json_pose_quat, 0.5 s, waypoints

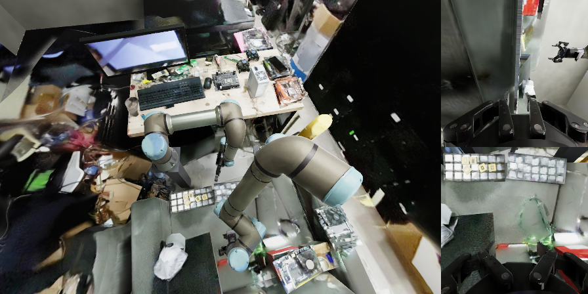R -477 -69 -59, 0 -1 -100, 16 -99 1, 88. L -59 6 -319, -96 27 0, 0 -1 100, 36. Camera -338 11 971, 39 -3 -92, -3 -100 2
{"right": {"position": [-0.477, -0.069, -0.059], "rotation": [0.003, 0.997, 0.083, 0.000], "gripper": 0.088}, "left": {"position": [-0.059, 0.006, -0.319], "rotation": [0.425, 0.430, -0.560, -0.566], "gripper": 0.036}}

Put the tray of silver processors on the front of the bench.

{"right": {"position": [-0.477, -0.069, -0.058]}, "left": {"position": [-0.048, -0.105, -0.318], "rotation": [0.447, 0.448, -0.547, -0.548]}}
